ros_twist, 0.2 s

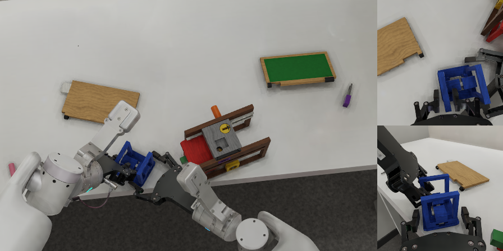R 533 134 25, 67 73 -17, 73 -68 -1, 70. L 551 188 42, 39 -32 -86, -66 -75 -3, 22. Camera 193 89 1060, 38 -5 -92, -12 -99 0

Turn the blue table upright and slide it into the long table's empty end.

right_twist: {linear: {x: -0.014, y: -0.011, z: 0.004}, angular: {x: 0.00, y: 0.00, z: 0.00}}
right_gripper: {position: 0.071}
left_twist: {linear: {x: -0.008, y: 0.006, z: 0.015}, angular: {x: 0.00, y: 0.00, z: 0.00}}
left_gripper: {position: 0.023}
